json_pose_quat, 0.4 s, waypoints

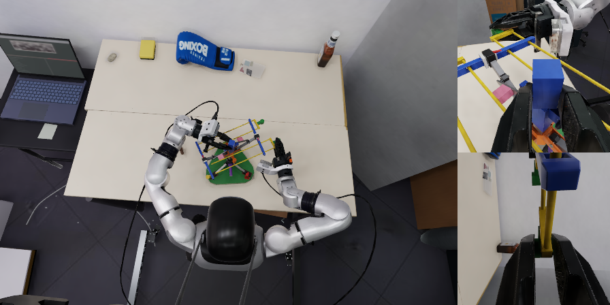R 341 -148 223, 97 22 -4, 3 2 100, 14. L 309 16 247, -24 -93 -27, -97 24 3, 19. Camera -13 14 1079, 33 1 -94, 6 -100 1
{"right": {"position": [0.341, -0.148, 0.223], "rotation": [0.438, 0.446, 0.565, 0.539], "gripper": 0.014}, "left": {"position": [0.309, 0.016, 0.247], "rotation": [0.483, 0.497, -0.623, 0.364], "gripper": 0.019}}

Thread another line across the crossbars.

{"right": {"position": [0.339, -0.146, 0.221], "rotation": [0.433, 0.446, 0.568, 0.539], "gripper": 0.000}, "left": {"rotation": [0.483, 0.496, -0.623, 0.364], "gripper": 0.000}}
